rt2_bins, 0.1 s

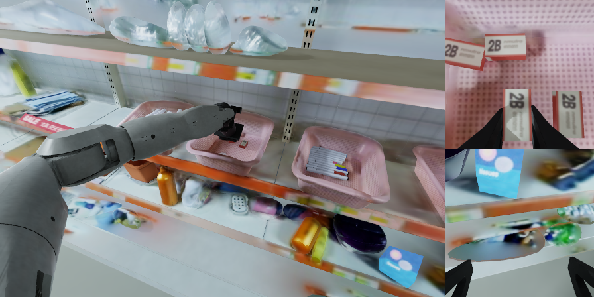R 600 -278 -201, 79 -8 -61, 1 -99 14, 89. L 771 480 33, 58 13 -81, 22 -97 0, 25. Base. Head 33 36. Camera 112 80 546, 66 45 -59, 57 -82 1

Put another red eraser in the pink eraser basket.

0 128 128 128 128 128 128 2 127 130 122 129 129 129 143 128 128 128 128 128
